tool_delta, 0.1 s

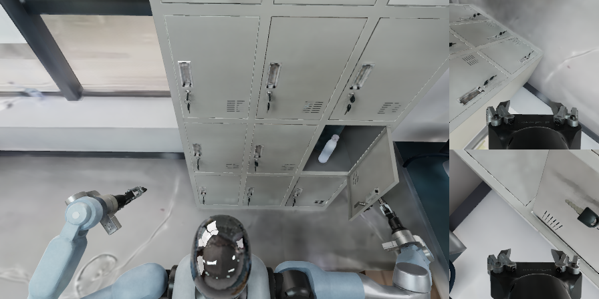R 764 1171 517, -3 19 98, -68 -72 12, 80. L -342 961 436, 21 80 56, -81 47 -36, 78. Camera 1778, 0 83 56, 100 0 0

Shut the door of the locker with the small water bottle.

R474554505492527454501 L500500500500500500501
